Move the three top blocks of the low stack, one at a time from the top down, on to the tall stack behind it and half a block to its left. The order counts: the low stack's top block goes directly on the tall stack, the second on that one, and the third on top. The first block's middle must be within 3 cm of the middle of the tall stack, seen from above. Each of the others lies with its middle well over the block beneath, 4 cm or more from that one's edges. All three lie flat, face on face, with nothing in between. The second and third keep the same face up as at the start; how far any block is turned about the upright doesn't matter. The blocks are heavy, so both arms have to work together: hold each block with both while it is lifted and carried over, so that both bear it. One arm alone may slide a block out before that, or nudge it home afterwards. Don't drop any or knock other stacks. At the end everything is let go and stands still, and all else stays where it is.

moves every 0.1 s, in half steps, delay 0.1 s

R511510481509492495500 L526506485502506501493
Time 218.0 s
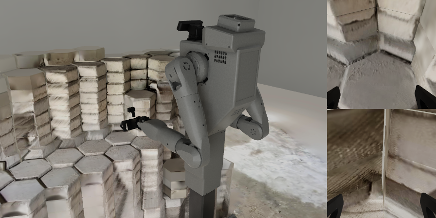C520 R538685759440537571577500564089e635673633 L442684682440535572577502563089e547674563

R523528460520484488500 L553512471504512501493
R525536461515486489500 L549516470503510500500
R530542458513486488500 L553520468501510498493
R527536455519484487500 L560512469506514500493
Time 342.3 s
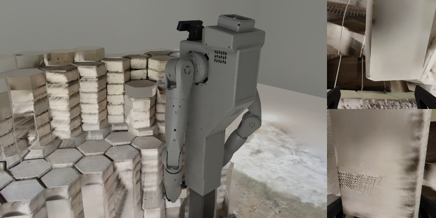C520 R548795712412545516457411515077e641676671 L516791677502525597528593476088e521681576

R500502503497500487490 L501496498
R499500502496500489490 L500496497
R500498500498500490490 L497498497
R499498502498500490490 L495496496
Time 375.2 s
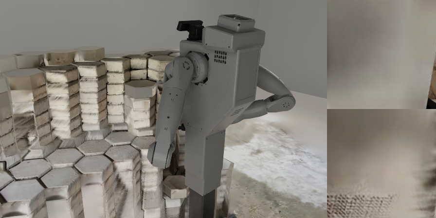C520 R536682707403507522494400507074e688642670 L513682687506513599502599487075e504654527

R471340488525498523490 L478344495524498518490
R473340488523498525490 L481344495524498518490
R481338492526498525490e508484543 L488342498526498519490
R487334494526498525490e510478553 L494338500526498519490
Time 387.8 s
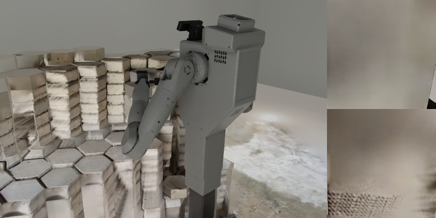C520 R489612722401502512497400493076e638665716 L468612702492505600499600495075e473658550

R499490502
R499490502
R499490502
R500490500
R500490500
R500492500
R500492500
R500492500
R500492500
R500492500
R500492500
R500492500
R500498500 L502506501
R500506500 L502514501
R500514500 L502520501
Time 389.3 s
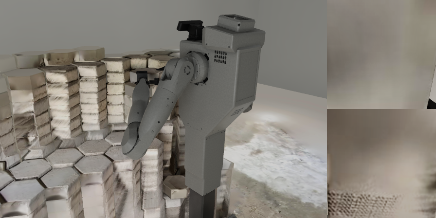C520 R489612723401503511497400493076e638665716 L468613702491505600500600495075e473658550

R500520500 L502526501
R502518501 L502524501
R502514501 L502520501
R500508500 L503514500
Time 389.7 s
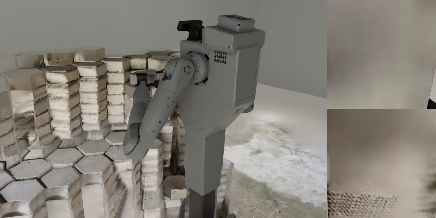C520 R489617723401503511496400493076e640665715 L468617702491505599500600495075e474658548

R500504500 L503510500
R502504501 L503510500498502499490
R502504501 L503512500
R502506501 L503512500
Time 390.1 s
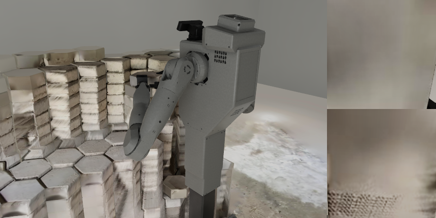C520 R489618723401503511497400493076e641665714 L468619702491505599500600495075e475658547

R502508501 L502514501
R502510501 L502516501
R502512501 L502520501
R502514501 L502522501497502495490
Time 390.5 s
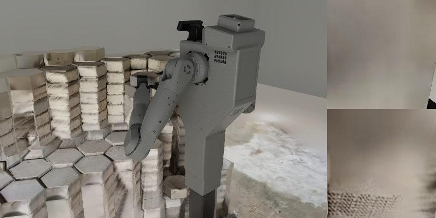C520 R489619723401501511498400492076e642665713 L468619702491504600498600496075e476658547

R500518503 L502526501495502493490
R500518503494500498490 L502526501495502493490
R500520503493500496490 L502528501495502493490
R500520503493502496490 L500526503494500492490
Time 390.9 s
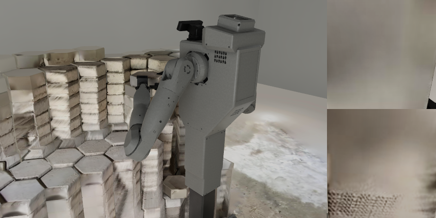C520 R489619722401500511499400490076e642665713 L468619702492502600497600498075e476658546

R500520503491502498490 L500526503492500494490
R500520503490502497490 L500526503492500494490
R499520504491502495490 L500526503492500491490
R499520504491502495490 L500528503492500491490
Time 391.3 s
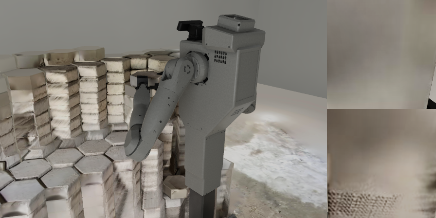C520 R489619722401499511500401490076e642665712 L468619701492502600496600498075e477658546

R499518504491502495490 L500526503492500491490
R499518504493502496490 L500526503492500491490
R499516504493502496490 L500528503492500491490
R499514502 L500528503492500491490
R499514502 L500526503492500494490
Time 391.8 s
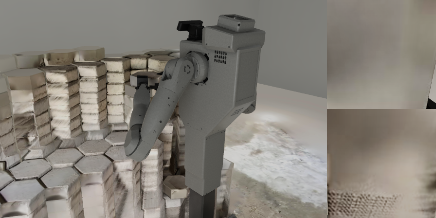C520 R489619723401499511500400492076e642665712 L468619702492502600496600498074e477658546

R499512502 L499524502492500494490
R499512502 L499522502494500495490
R499510502 L499522502494500495490
R500510500 L499522502494500495490
R500510500 L499522502494500495490
R500510500 L499522502494500495490
R500508500 L499522502494500495490
R500508500 L499522502494500495490
R500508500 L499522502494500495490
R500508500 L499522502494500495490
R500506500 L499522502494500495490
R500506500 L499522502494500495490
R500506500 L499522502494500495490
R500506500 L499522502494500495490
R499504502 L499522502494500495490
L499522502494500495490
L499522502494500495490
R500504500 L499522502494500495490
L499522502494500495490
L499522502494500495490
R499504502 L500516500495500496490
R500508500 L502510501497500497490
R500506503501500498516 L500510500497500497516
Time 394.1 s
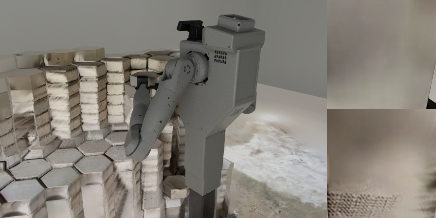C520 R489619723401499511500400493075e642665712 L468619702492502600497600498074e477658546

R500504503501500498516 L500512500497500497516
R499504502501500498515 L502512501497500497515
R499512507 L497524500491500495500
R501512508 L494526500491498495500
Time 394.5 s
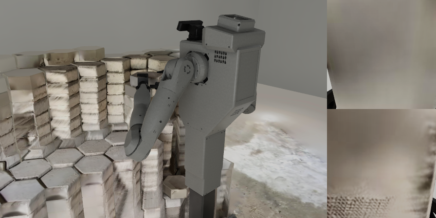C520 R489618722401497510502400493089e642665712 L469617702493499600496600501090e477658546

R500508506 L496528502491498495500
R500506506 L493526502493498496500
R500504503 L492524501493498496500
L489522501493498496500
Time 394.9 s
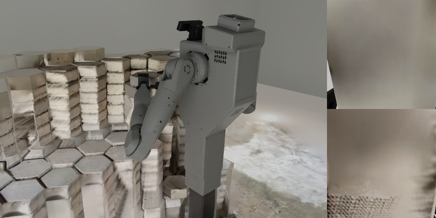C520 R489619722401498510501400493089e642665712 L470617702494499600497600501091e477658546

L489522501493496499500
L489518501494496500500
L490514499
L492510501
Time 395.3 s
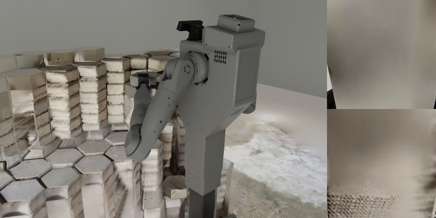C520 R489619722401499511501400493089e642665712 L470618702494500600498600500090e477658546

L494508500
L497504500
hold
hold
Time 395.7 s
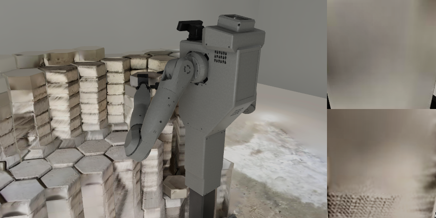C520 R489619722401499511501400492089e642665712 L469618702493501600498600499090e477658546

R510500501497504500500 L498500493498500499500
R518500500494510498500 L496502483
R521504497493512496500 L495502478497502497500
R519500495493508499500 L503506481
R517500499494506500500 L504502485
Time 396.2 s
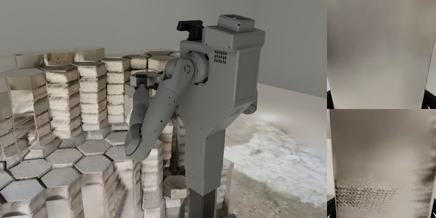C520 R492620722401501517498400496089e644666710 L467619699492502600499600497090e477657543

R517502499494508498500 L502502486498502499500
R515502497494508498500 L503500484
R515500497496508499500 L503500484498504499500
R510500498 L506502490
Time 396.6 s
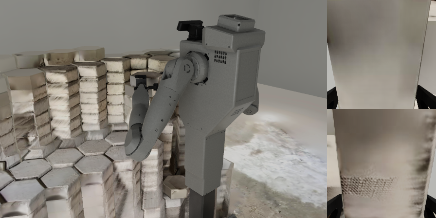C520 R495620723403503522497400499089e646666708 L467619696493504600499600496090e478655540

R505500497 L504500495
L504498498
L504498498
L506498500
L506498500
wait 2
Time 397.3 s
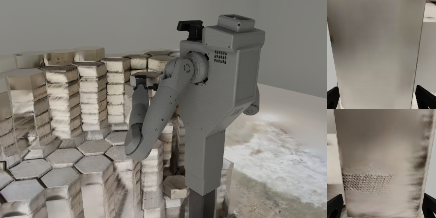C520 R496620722403503524497400500089e647666706 L467619695494504600500600496090e478653538

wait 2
R498498499 L500498497
R498496499 L500496497
R500496500500500500460 L500496497500500500460
R500498500500500500460 L498498499500500500460
R499500502500500500460 L498500499500500500460
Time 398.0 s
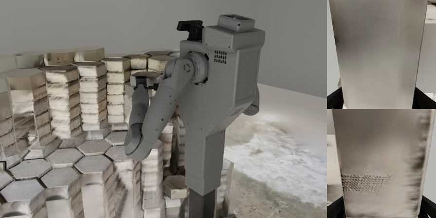C520 R496619722403503523497400500075e647666706 L468619695495504600500600496075e478653538

R499502502498500499460 L498498499500498500460
R499502502498500499460 L498498499500498500460
R500502500500500500460 L500498500500500500460
hold
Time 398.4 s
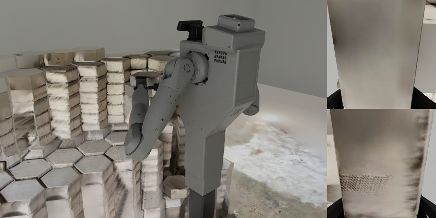C520 R496619722403503523497400500074e647666706 L468619695495505600500600495074e478653538

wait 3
R500496500498500499490 L498492499
R499490502 L497488500
R499490502 L499484502
R500488503 L500484500498498499490
R500488503498500499490 L500486500
R499488502 L500484500
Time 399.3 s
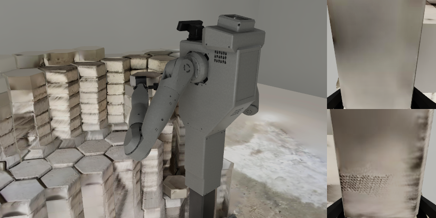C520 R496619722403504523496400501074e646666707 L467619695495506600501600495074e477653538

R500488503 L500484500
R500486503 L500484500
R500486503 L501484498
R500484503500500500490 L500482500
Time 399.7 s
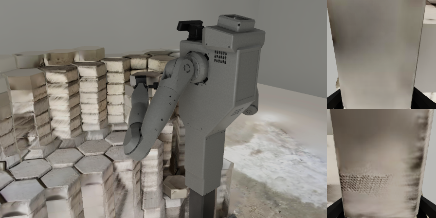C520 R496618722403505523495400502074e645666708 L467618695494507600502600494074e476653539

R500484503 L500482500
R500486503 L500482500500500503490
R500486503 L501482498
R500486503 L500484497
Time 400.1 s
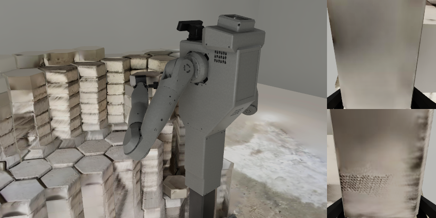C520 R496618722403506523494400503074e645666708 L467618695494507600503600493074e476653539

R500488503 L501484498
R500488503 L501484498
R500490500 L501484498
R500492500 L501484498
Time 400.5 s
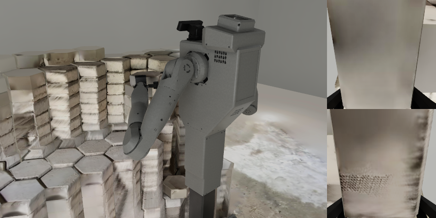C520 R496617722403507523494400503074e644666708 L467618695494508600504600493074e476653540

R502494501 L501486498
R500494500 L501486498
R500494500 L501486498
R500494500 L501486498
R500494500 L501486498
R500494500 L501486498
R500496500 L501486498
R500496500 L501486498
R500496500 L501486498
R500496500 L501486498
R500496500 L501486498
L501486498
L501486498
L501486498
L501486498
L501486498
R497498503 L499486502
R496498505 L497486503
R495498506 L496486505
R492498509 L494488508
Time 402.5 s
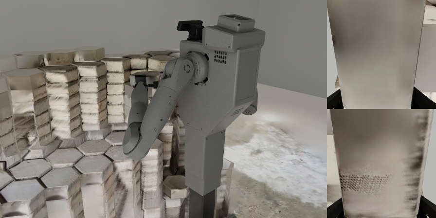C520 R496617722403507523494400504074e644666709 L467618695494508599504600492074e475653540

R492498509 L494488508
R500500500500500500490 L500500500500500500490
R500500500 L500500500
R506500492
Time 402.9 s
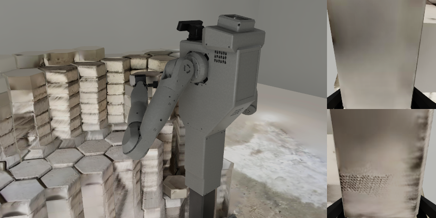C520 R496617723403507523493400504074e644666709 L467618696494509599504600491074e475653541

R506500492
R506500492 L500496500
R505500494
R505500494
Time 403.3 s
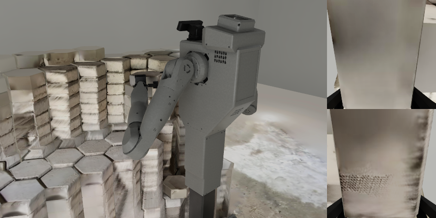C520 R496617723403507523494400504074e644666709 L467618696494509599504600492074e475653541

R500498500 L495492506
R496498505 L490488512
R491498508 L484490516
R487500512 L482492519
R500500500500500500490 L500500500500500500490
